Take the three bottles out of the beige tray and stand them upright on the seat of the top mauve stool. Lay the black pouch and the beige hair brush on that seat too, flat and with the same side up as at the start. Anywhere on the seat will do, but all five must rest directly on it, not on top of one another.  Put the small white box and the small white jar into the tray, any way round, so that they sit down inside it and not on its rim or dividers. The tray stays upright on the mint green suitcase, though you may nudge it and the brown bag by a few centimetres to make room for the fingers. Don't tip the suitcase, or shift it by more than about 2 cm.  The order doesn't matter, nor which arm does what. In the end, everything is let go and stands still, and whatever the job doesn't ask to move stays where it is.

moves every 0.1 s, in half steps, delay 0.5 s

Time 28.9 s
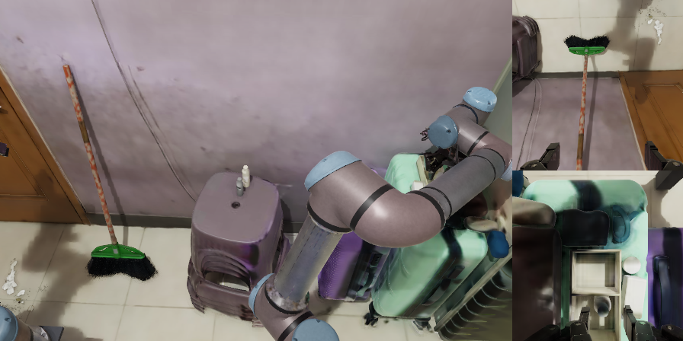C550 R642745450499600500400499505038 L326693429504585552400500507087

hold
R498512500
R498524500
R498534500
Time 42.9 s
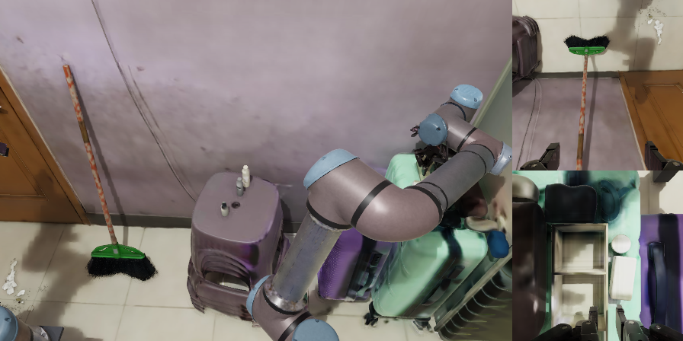C550 R637750458499600500400499506021 L326693429504585552400500507087

R498506500500500500478
R498504500500500500478
R498502500500500500478
hold
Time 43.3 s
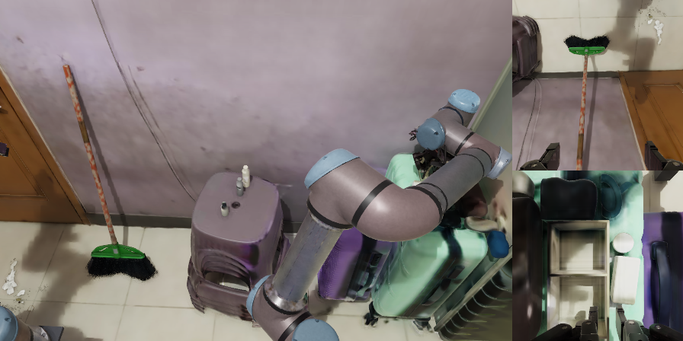C550 R637754458499600500400499506021 L326693429504585552400500507087

R500492500500500500493
R500482502
R511482512
R521482520
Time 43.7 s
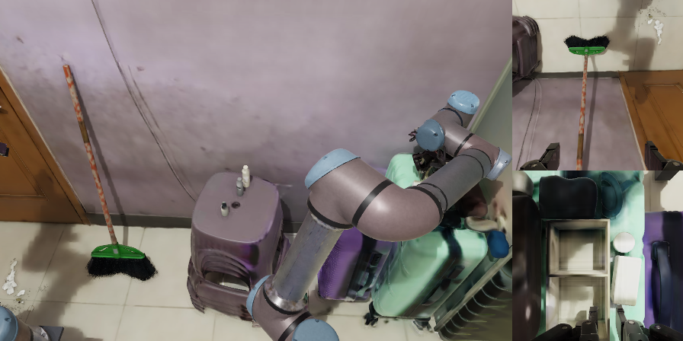C550 R637754458500600500400500506007 L326693429504585552400500507087

R526490525
R526500527
R521506520
R513508513
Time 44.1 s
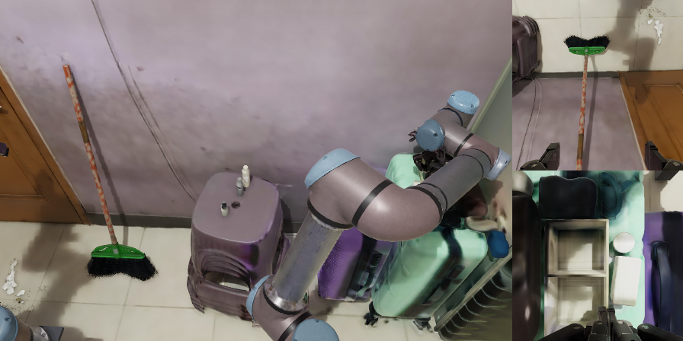C550 R637754458499600500400499506003 L326693429504585552400500507087

R508506508
R505504505
R505500503
R503500503
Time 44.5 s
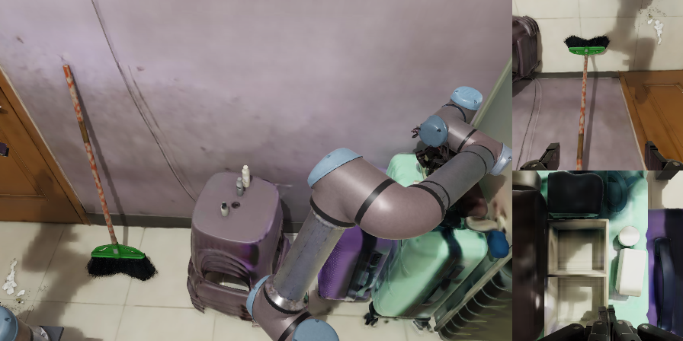C550 R640753460500600500400499506003 L326693429504585552400500507087

hold
hold
hold
hold
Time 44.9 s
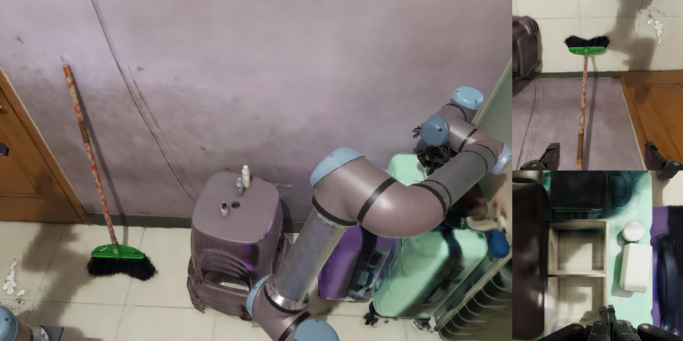C550 R641754462499600500400499506003 L326693429504585552400500507087

hold
hold
hold
R500498500500500500515
R500498498500500500515
R500500498498500500515
R500500498498500500515
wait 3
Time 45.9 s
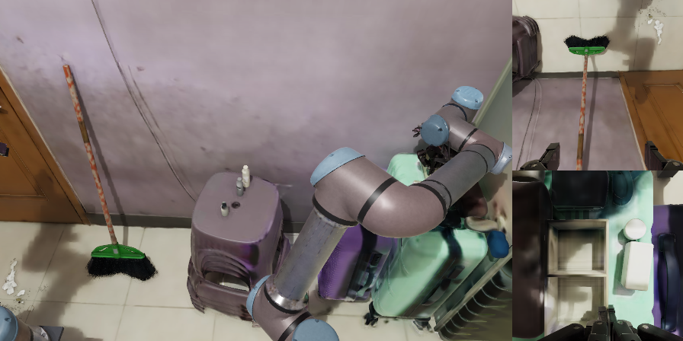C550 R641754462500600500400500506003 L326693429504585552400500507087

hold
hold
hold
hold
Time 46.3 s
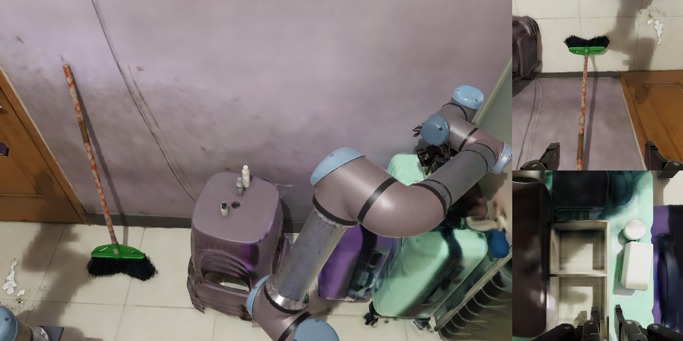C550 R641753462500600500400500506018 L326693429504585552400500507087

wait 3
R500488500
R500478500
R498470498
R497462495
R478466474502506500514
R463474451502514500514
R449484435502518500520
R443494427500522500520
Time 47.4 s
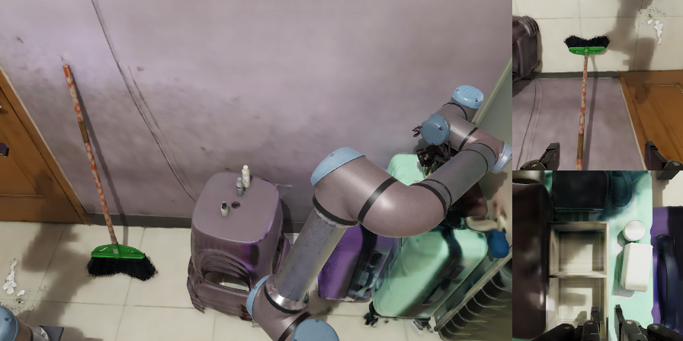C550 R641753462499600499400499506018 L326693429504585552400500507087

R449498433500520500507
R457500444500516500506
R471500459500512500500
R480500474500508500500
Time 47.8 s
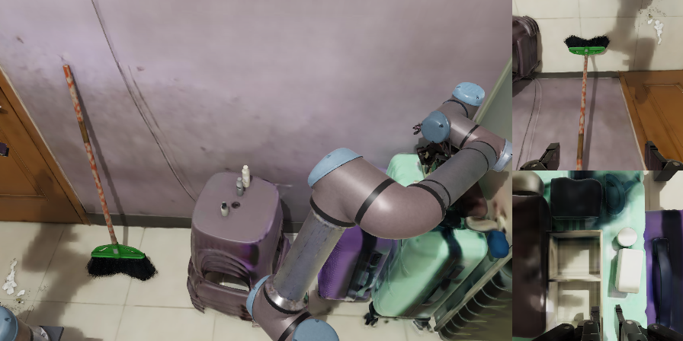C550 R638749458499600500400499509031 L326693429504585552400500507087

R488498484
R494498491
R497498495
hold
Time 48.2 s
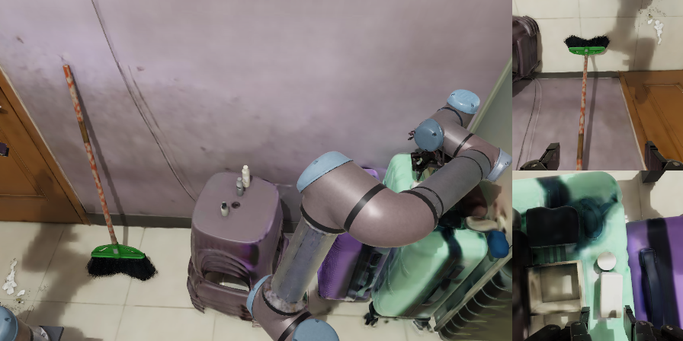C550 R633749451499600500401499516038 L326693429504585552400500507087

hold
hold
hold
hold
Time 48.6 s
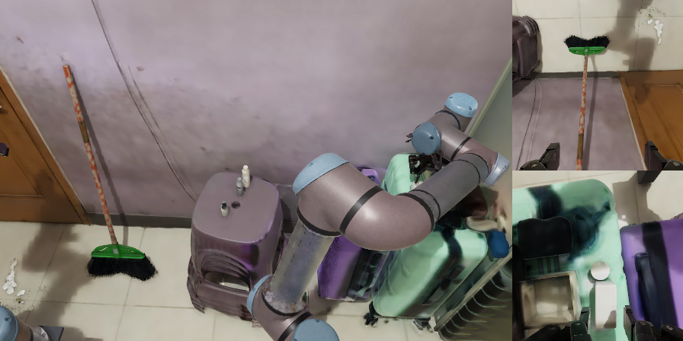C550 R631749449499600499402499518038 L326693429504585552400500507087

R500510500
R500522500
R500540502
R500554502
R500558502
R498556500
R498544500
R498534500
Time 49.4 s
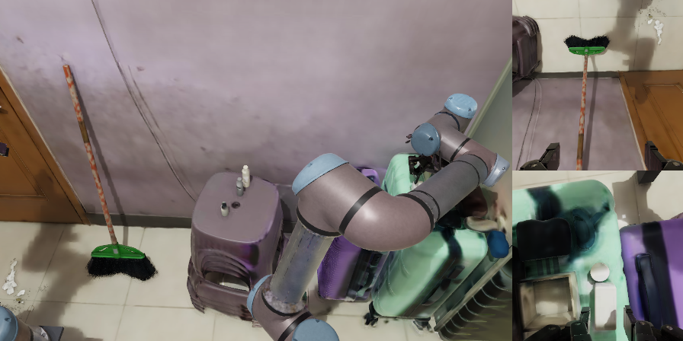C550 R631750449499600500402499519038 L326693429504585552400500507087

R498522500
R498514500
R500508500500498500462
R500506502500498500462
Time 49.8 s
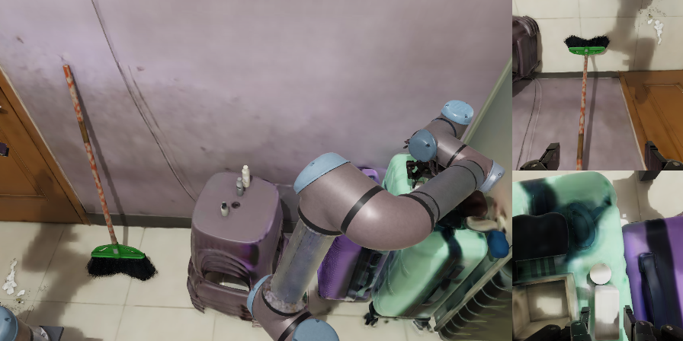C550 R631756449500600500402500519038 L326693429504585552400500507087

R500504502500498500462
hold
R500488500500500500472
R498472500500500500472
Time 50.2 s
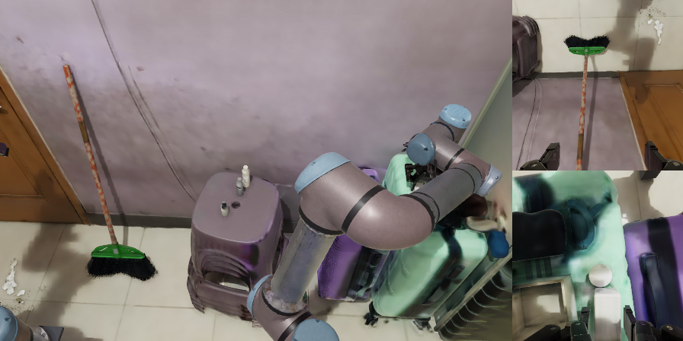C550 R631758449500600500402500519038 L326693429504585552400500507087

R498444500500500500472
R500416502
R500414502
R500422502
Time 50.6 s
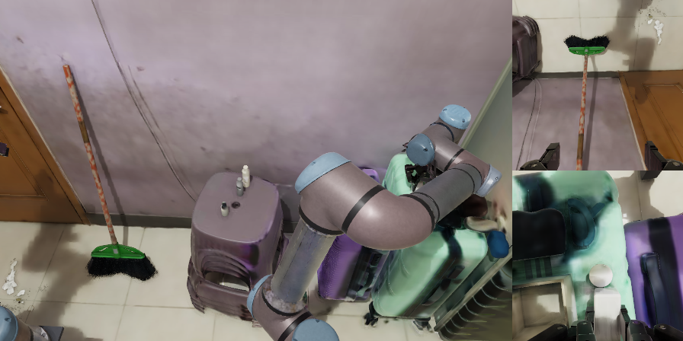C550 R631759449500600500402500518028 L326693429504585552400500507087

R500442502
R500458500
R500472500
R500482500
